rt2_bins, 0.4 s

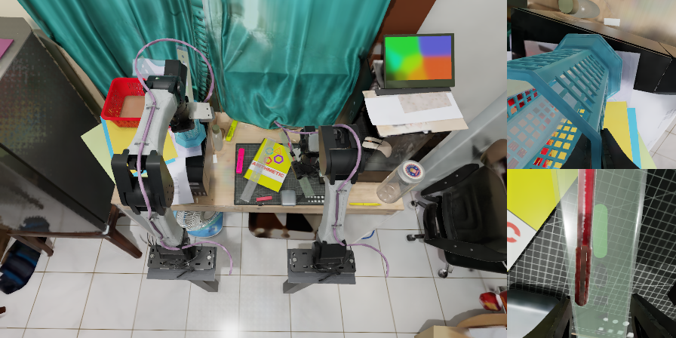R 348 -195 58, 1 1 -100, 33 -94 -1, 39. L 384 225 338, 28 5 -96, -93 -26 -28, 5. Camera -154 3 1081, 46 0 -89, 2 -100 1

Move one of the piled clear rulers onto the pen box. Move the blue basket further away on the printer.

0 128 119 125 128 130 100 161 159 129 127 127 128 128 255
